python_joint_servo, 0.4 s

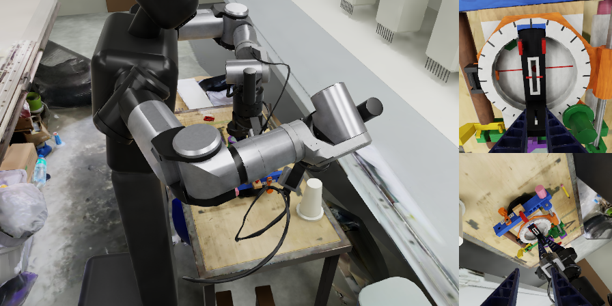R joints -57 -84 33 -86 -131 97 46, 319 -243 302, -23 57 -79, -88 23 42, 33. L joints -91 35 -76 -108 84 87 77, 282 13 134, 1 1 -100, -99 -13 -1, 18. Camera 113 -981 905, 9 78 -62, 99 -12 0
right.servo_j([-0.990, -1.462, 0.583, -1.502, -2.286, 1.698, 0.797])
right.gripper.move(0.033)
left.servo_j([-1.592, 0.610, -1.326, -1.894, 1.458, 1.512, 1.340])
left.gripper.move(0.018)

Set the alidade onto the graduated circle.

right.gripper.move(0.034)
left.servo_j([-1.586, 0.610, -1.322, -1.912, 1.454, 1.513, 1.202])
left.gripper.move(0.000)
